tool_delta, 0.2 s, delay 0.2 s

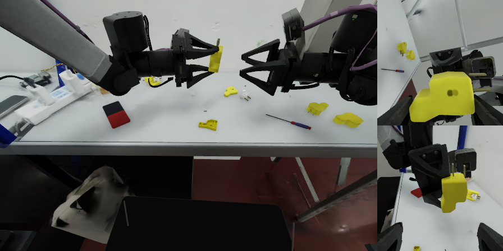R 128 161 340, -96 6 27, 27 -5 96, 68. L 51 163 368, 100 0 8, 2 -97 -23, 53. Camera 338, -1 72 69, 100 2 0

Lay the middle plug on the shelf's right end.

R515504506497508495501 L492509501494498500490
